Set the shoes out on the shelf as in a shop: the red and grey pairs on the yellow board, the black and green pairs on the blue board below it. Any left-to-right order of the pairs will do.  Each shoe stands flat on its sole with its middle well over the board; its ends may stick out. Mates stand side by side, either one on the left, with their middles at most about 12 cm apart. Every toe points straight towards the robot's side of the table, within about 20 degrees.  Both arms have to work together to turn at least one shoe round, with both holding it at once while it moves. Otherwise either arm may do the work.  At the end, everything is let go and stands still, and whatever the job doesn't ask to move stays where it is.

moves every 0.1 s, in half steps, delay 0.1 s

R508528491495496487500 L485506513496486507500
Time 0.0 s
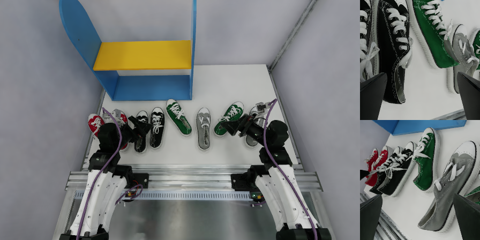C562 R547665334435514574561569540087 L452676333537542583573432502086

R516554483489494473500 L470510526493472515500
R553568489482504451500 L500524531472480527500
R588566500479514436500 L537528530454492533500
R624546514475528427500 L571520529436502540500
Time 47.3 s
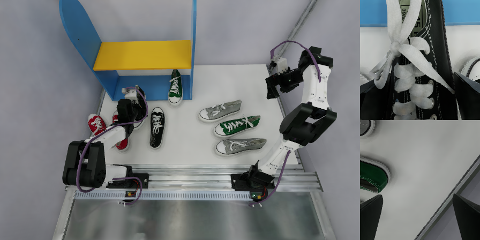C562 R613672376477589539587500550085 L435695373501547588600499499077

L498506498
L498506498
L498506498
L498506498
L500506498
L500506498
L500506498
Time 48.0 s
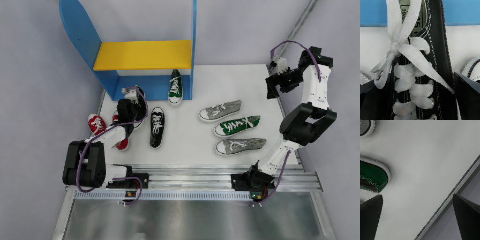C562 R613672376477589539587500550085 L435695373501547588600499500077

L503494513504502499490
L504482528511502498490
L506480560519502498490
L505478591527502498490
L505512603519504498490
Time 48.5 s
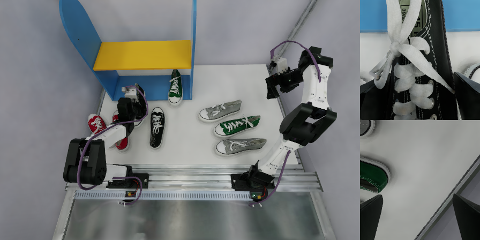C562 R613672376477589539587500550085 L435694377501544590600499500077

L501540602510504500490
L499544600504504501490
L497538600500504500490
L496514607
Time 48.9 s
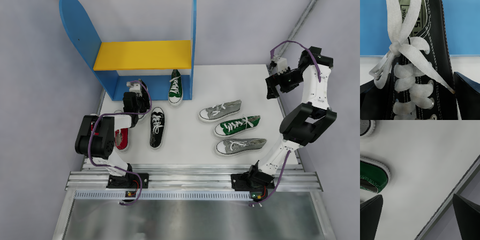C562 R613672376477589539587500550085 L436702392501544590600499500077

L496498614504504499490
L496502607500504500490
L496518595492504500490
L495546560480504500490
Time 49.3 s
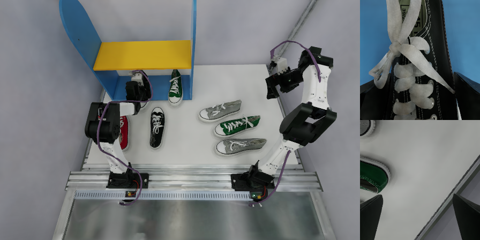C562 R613672376477589539587500550085 L437700411500540592600499500077

L493566531467504499490
L492568509465504501490
L491560502467502499490
L492544498478502499490
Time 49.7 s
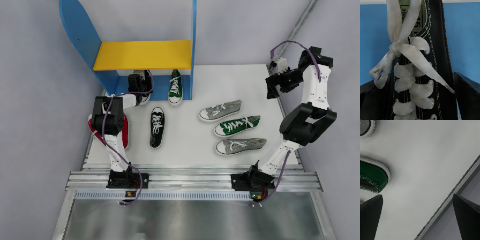C562 R613672376477589539587500550085 L437705419500547588600500500077

L492532498486502499490
L493526494490502498490
L493522494492502498490
L493522496492502498490
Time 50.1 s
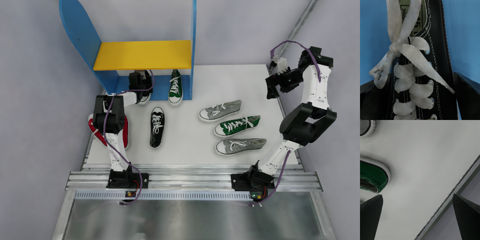C562 R613672376477589539587500550085 L437706420500551586600500500077

L493520496494502499490
L493504503500502498514
L492490509509502498511
L492472507517502497510
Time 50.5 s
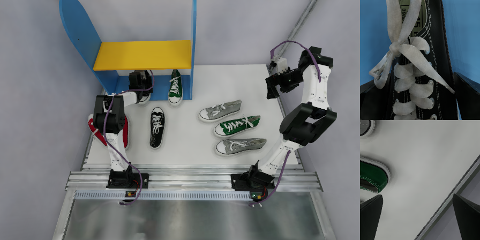C562 R613672376477589539587500550085 L437706421500550586600500500080

L492462498519502498500
L491472484513502499500
L490486469
L489496455502502500500
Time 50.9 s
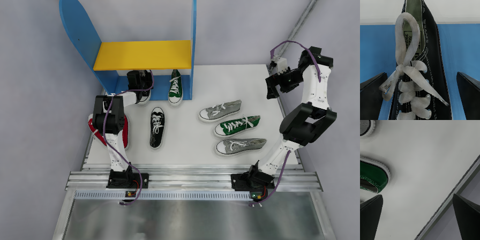C562 R613672376477589539587500550085 L437698424501539592600499500086

L489506445500502500500
L489516408
L489518377494502501500
L488524346489502502500
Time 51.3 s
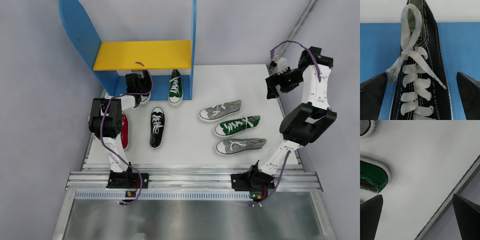C562 R613672376477589539587500550085 L437696417501536593600499500086

L488528334487502501500
L491530328484502501500
L495536321479502502500
L505528342481506502500
